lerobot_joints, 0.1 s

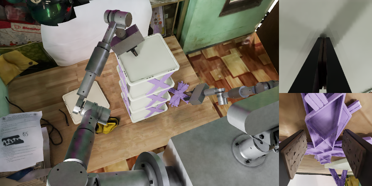R joints 126 -99 -53 9 88 25 44, 540 -311 32, 44 37 -82, -64 77 1, 44. L joints 19 108 -81 -50 -38 91 -47, 664 29 534, 2 -35 -94, 2 -93 35, 0. Torso joints 103. Base. Camera 7 261 1408, 44 -17 -88, -36 -93 0
{"right_j1.pos": 125.8, "right_j2.pos": -98.9, "right_j3.pos": -53.3, "right_j4.pos": 9.3, "right_j5.pos": 87.6, "right_j6.pos": 24.5, "right_j7.pos": 44.2, "right_grip.pos": 56, "left_j1.pos": 18.7, "left_j2.pos": 108.3, "left_j3.pos": -80.5, "left_j4.pos": -49.8, "left_j5.pos": -38.5, "left_j6.pos": 90.9, "left_j7.pos": -47.1, "left_grip.pos": 0, "t1.pos": 103.1, "forward.pos": 0.0, "left.pos": 0.0, "turn_left.pos": 0.0}

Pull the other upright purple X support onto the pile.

{"right_j1.pos": 125.9, "right_j2.pos": -98.9, "right_j3.pos": -53.3, "right_j4.pos": 9.4, "right_j5.pos": 87.7, "right_j6.pos": 24.5, "right_j7.pos": 44.1, "right_grip.pos": 54, "left_j1.pos": 18.6, "left_j2.pos": 108.3, "left_j3.pos": -80.5, "left_j4.pos": -49.6, "left_j5.pos": -38.5, "left_j6.pos": 91.2, "left_j7.pos": -47.1, "left_grip.pos": 0, "t1.pos": 103.1, "forward.pos": 0.0, "left.pos": 0.0, "turn_left.pos": 0.0}
